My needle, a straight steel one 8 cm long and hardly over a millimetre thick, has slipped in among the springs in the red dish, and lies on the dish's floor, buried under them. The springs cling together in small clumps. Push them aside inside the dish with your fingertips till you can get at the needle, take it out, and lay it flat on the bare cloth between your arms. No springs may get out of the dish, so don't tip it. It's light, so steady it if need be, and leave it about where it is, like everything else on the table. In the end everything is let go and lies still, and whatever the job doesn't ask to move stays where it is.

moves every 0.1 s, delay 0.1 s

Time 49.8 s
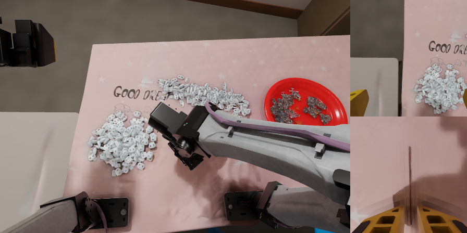C569 R514643273500600500563499422014 L436569302500589545600498504094

R500488500500500500518
R500480500500500500513
R499463501500500500530
R497447502501500501524
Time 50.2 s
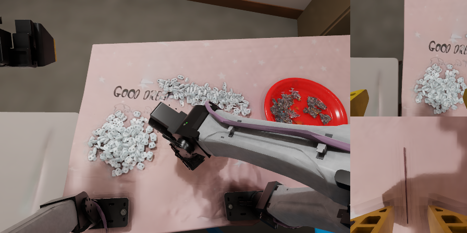C569 R514641272502600499563498422045 L436569302500589545600498504094

R498437502501500501536
R503436498500500499524
R508446495499500497526
R511455493498500496515
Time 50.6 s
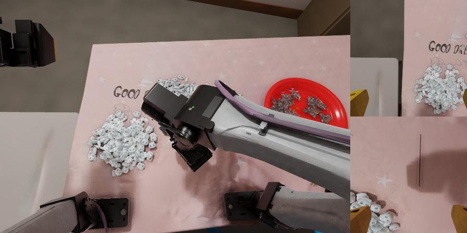C569 R511625275498600501563503422084 L436569302500589545600498504094

R511467493498499496507
R509475494499499497500
R507482496
R505486497
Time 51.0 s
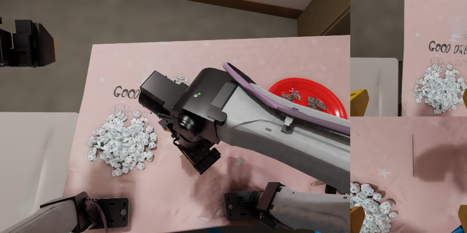C569 R513617273502600499563498422094 L436569302500589545600498504094

R502488499
R501488500
R500488501
R499488501502499502500
